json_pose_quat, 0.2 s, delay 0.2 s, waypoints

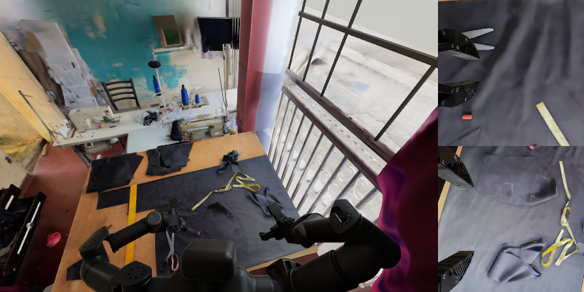R 303 -281 209, 36 21 -91, 50 -87 0, 105. L 363 227 59, 14 3 -99, 18 -98 0, 38. Camera -73 -50 1246, 69 2 -72, -1 -100 -3
{"right": {"position": [0.303, -0.281, 0.209], "rotation": [0.057, -0.944, -0.251, -0.208], "gripper": 0.105}, "left": {"position": [0.363, 0.227, 0.059], "rotation": [0.007, -0.993, -0.088, -0.073], "gripper": 0.038}}

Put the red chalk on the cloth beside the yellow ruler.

{"right": {"position": [0.303, -0.282, 0.208], "rotation": [0.051, -0.943, -0.254, -0.206]}, "left": {"position": [0.352, 0.173, 0.057], "rotation": [0.006, -0.994, -0.085, -0.071], "gripper": 0.032}}
